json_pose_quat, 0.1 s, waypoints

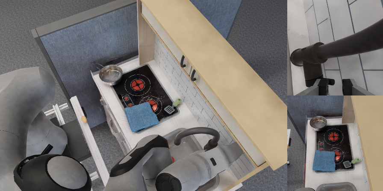R 504 -330 81, 83 9 -56, 56 -19 81, 18. Camera 163 -432 893, 24 44 -86, 88 -47 0
{"arm": {"position": [0.504, -0.330, 0.081], "rotation": [0.270, 0.667, 0.577, 0.386], "gripper": 0.018}}

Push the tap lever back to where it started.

{"arm": {"position": [0.482, -0.331, 0.094], "rotation": [0.270, 0.666, 0.578, 0.387], "gripper": 0.022}}
